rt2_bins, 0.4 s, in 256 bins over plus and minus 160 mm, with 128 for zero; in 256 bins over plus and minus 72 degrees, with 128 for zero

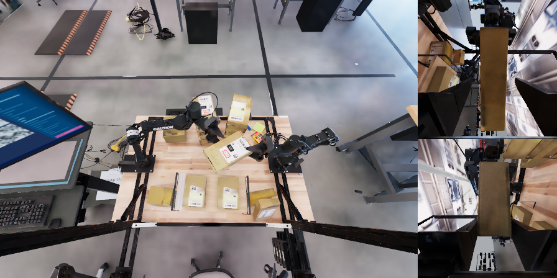R -47 -163 387, -1 100 -3, 1 -3 -100, 48. L 9 -44 384, -72 -69 2, 2 1 100, 79. Camera -302 8 1051, 43 1 -90, 0 -100 -1

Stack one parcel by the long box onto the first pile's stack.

0 128 128 128 128 128 128 154 117 118 128 128 128 128 59
